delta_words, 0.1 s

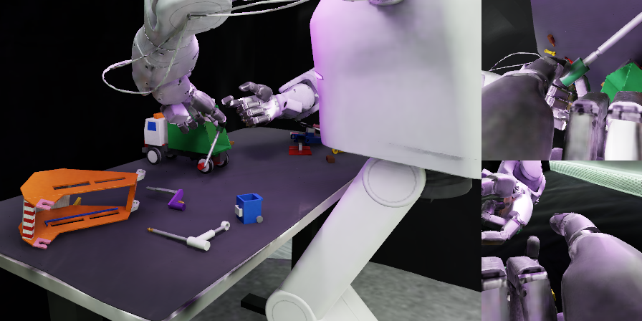R -9 129 1127, -38 -43 -82, 73 -68 2, 24, tips -38 -79 198, -35 -110 197, -18 -75 99, 1 -78 91, 19 -87 80. L -47 195 1047, 69 70 16, -45 25 86, 14, tips -40 84 194, -39 106 194, -17 75 101, 3 76 93, 21 82 84. Camera 338, 0 26 97, 100 0 0

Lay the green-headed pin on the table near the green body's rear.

R up 2 near 12 tipnear 5 cw 2 tipleft 1 close 1t500501500i500500500 L up 11 away 6 tipaway 1 ccw 2 tipright 6 close 14
